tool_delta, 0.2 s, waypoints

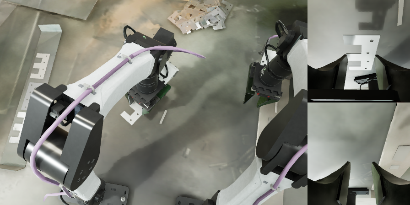R 308 630 231, -2 100 -1, 96 2 -28, 37. L -45 623 213, -3 100 -3, 75 1 -66, 48. Camera 696, 0 94 34, 100 0 0

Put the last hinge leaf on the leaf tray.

R507476481501515504501 L476473487502504496457
